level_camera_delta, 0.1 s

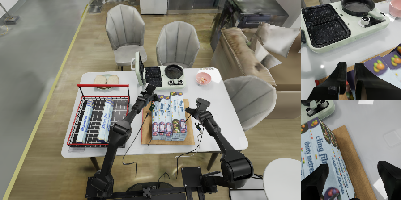R 274 859 493, 6 80 60, 93 18 -33, 84. L 16 941 698, 35 62 70, 89 0 -45, 11. Camera 1055, -1 82 57, 100 1 0

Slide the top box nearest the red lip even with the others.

R500500500500500500499 L481460455493502505542
